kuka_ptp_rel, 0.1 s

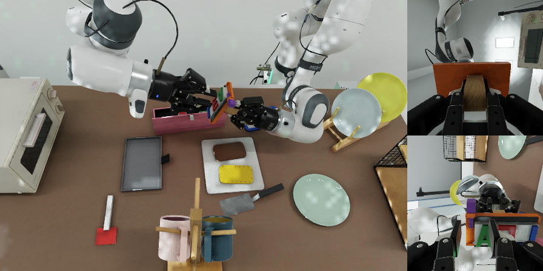R joints 7 6 13 -105 70 112 -15, 531 11 345, -9 91 -40, 5 -39 -92, 36. L joints 15 20 -29 -131 -105 81 -116, 489 71 262, 2 -91 41, 6 -41 -91, 25. Camera 1059 -28 894, -59 3 -81, 2 100 3

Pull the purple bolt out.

R: PTP_REL {A1 0.20, A2 0.16, A3 0.14, A4 0.03, A5 0.07, A6 0.33, A7 0.07}
L: PTP_REL {A1 0.20, A2 0.08, A3 -0.19, A4 0.05, A5 0.12, A6 -0.03, A7 0.05}
L: GRIP(0.2)
